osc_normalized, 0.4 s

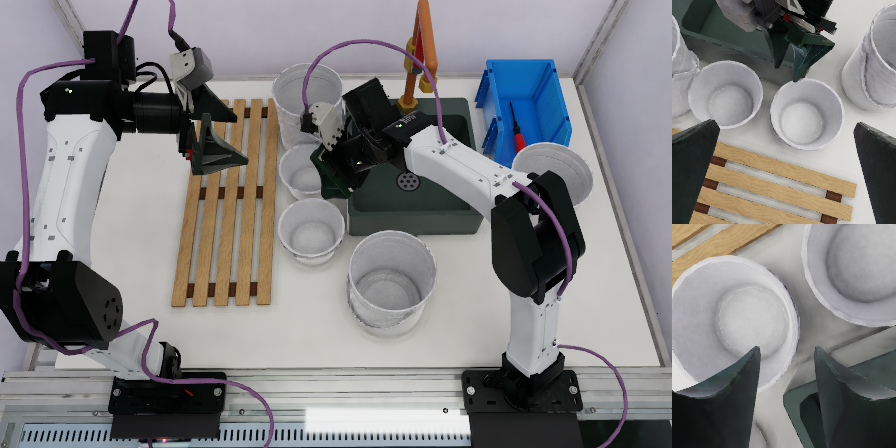R 351 25 141, 17 68 -71, 90 -41 -17, 35. L 327 163 318, 23 -91 -34, -96 -28 9, 87. Camera -171 1 943, 48 1 -88, 0 -100 -1

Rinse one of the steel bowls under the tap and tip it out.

[0.006, 0.045, -0.152, 0.000, 0.000, 0.000, 0.17, 0.000, 0.000, 0.000, 0.000, 0.000, 0.000, -1.00]
